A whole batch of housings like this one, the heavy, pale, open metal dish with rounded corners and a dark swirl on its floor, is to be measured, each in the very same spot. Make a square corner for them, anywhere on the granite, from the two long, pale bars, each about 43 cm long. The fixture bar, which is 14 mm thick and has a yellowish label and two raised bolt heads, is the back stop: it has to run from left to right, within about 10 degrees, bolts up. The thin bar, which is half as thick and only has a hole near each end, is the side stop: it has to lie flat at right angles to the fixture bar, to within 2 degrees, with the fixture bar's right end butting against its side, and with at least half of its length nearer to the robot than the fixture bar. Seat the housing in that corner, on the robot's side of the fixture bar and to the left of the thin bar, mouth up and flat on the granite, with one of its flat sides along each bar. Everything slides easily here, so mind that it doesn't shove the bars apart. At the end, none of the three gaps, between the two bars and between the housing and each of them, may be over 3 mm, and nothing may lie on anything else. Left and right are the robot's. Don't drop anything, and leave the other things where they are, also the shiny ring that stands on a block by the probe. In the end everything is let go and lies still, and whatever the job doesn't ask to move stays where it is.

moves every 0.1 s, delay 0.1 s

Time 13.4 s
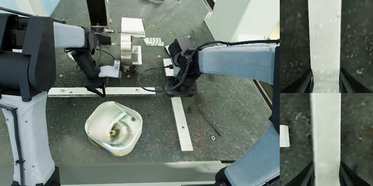C550 R539631355499595531600500504038 L470639363529596498503497400040

L519491502501501493490
L520493501501501493490
L520492501501501493490
L519491501501501492490
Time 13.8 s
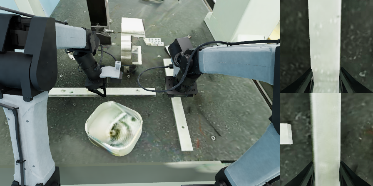C550 R539631355499595532600500504038 L470640364528596498503497400040

L519491500500501492490
L519491500500501492490
L519491500501501492490
L519491500500501492490
L519491500500501492490
L517491499500501493490
L511491499500500493490
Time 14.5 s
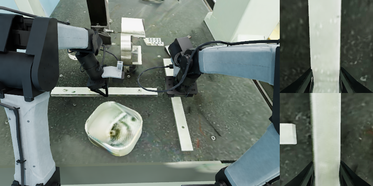C550 R539631355499595532600500504038 L473640364529596499502498400040

L506491501500499494490
L503492501500499496490
L502493501501499497490
L500494501
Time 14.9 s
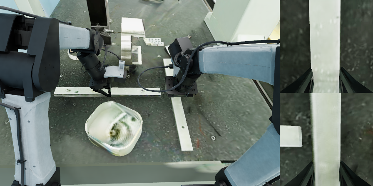C550 R539631355499595532600500504038 L476640364533594498501497400040

L499494502
L499495502
L498495502
L498495502
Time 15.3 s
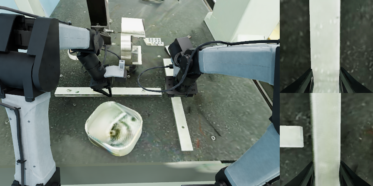C550 R539631355499595532600500504038 L476639364535594498502497400040

L498495502
L498496502
L498496501
L498496501
L498496501
L498496501
L498497501
L498498501
L498499501
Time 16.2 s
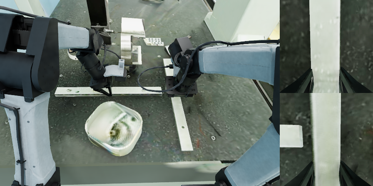C550 R539631355499595532600500504038 L476639364536593498502497400040

L498499501
L498500501
L498500501
L498501501
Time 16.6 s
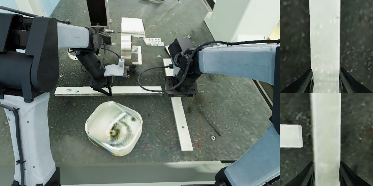C550 R539631355499595532600500504038 L476638364536593498502498400040

L498501501
L498501501
L498501501
hold
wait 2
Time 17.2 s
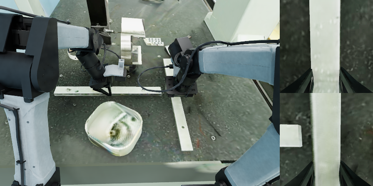C550 R539631355499595532600500504038 L476638364534594499502498400039

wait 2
R498506499 L501504500
R497512497 L501508500
R496518496 L500508500
R496524493 L500508500
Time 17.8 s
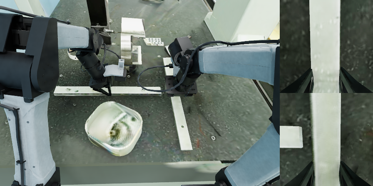C550 R539631355498594533600501504038 L476639364534594499502498400039

R496528490497502499490 L500508498499500500522
R496529490497503499490 L500508497498500500522
R496528492497503499490 L500499497498500500520
R497528492497503498490 L499495496497500501500
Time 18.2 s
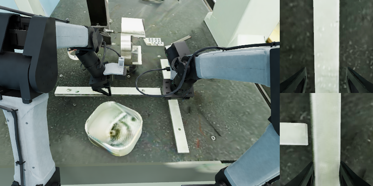C550 R536634354496594535600502505038 L476636366535594502502502400060

R500523493496503498490 L498488492494500502500
R503520493496503498490 L497479489493500502500
R505518493496503497490 L497486488493500502500
R505517493496502497490 L485491482492497502500
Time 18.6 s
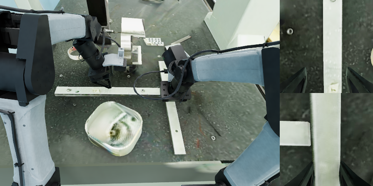C550 R535636354496594535600502505038 L477626368536593506502506400060

R505517492496502497490 L473498476490495501500
R505517492496502497490 L467501475490493501500
R505515492496502497490 L462500474490492501500
R503510494497502498490 L464500472490493501500
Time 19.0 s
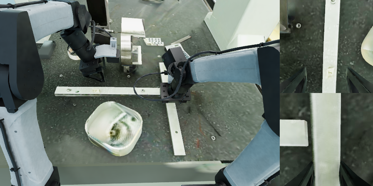C550 R536639354498594533600501504038 L470617366536593510508507401060

R501504497 L469503472489494501500
L468503472489494500500
L467503472489494500500
L469504473489495499500
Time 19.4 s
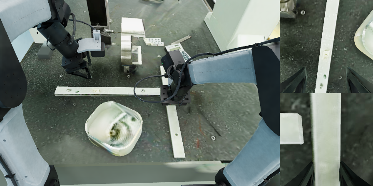C550 R536641353499595532600500503038 L459609361535593513518507402060

L469501473490495499500
L470500475490495499500
L472499478491495499500
L481503483491497499500
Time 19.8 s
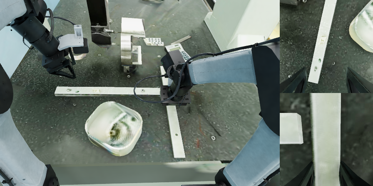C550 R536641353500595532600500502038 L449603355535593515526505404060

L485505486492498498500
L487507487492499498500
L486507488492499498500
L487507489493499499500
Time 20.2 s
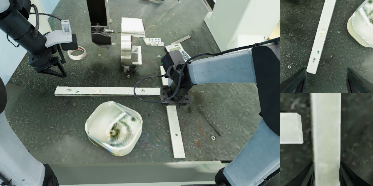C550 R536641353500595532600500502038 L443599352535592516531504405060

L490508490493499499500
L492510490493500498500
L492510492493500498500
L492510493493500498500
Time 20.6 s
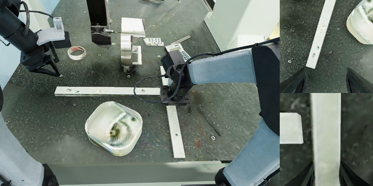C550 R536641353500595532600500502038 L440596350535592517533504406060

L492510493493500499500
L493512493493500498500
L495514494492500498500
L497515495493501498500
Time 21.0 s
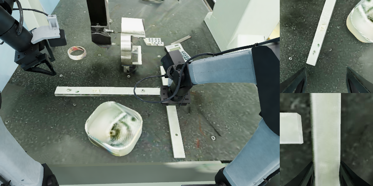C550 R536641353500595532600500502038 L438595350535592517534504406060

L499516496493501499500
L499517497493501499500
L499517497493501499500
L499516497493501499500
L499516497493501499500
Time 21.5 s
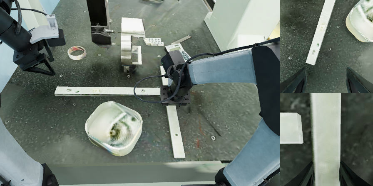C550 R536641353500595532600500502038 L438595349535592517534504406060

L499515498494500499500
L499510498496500500500
L499505498
L498502499
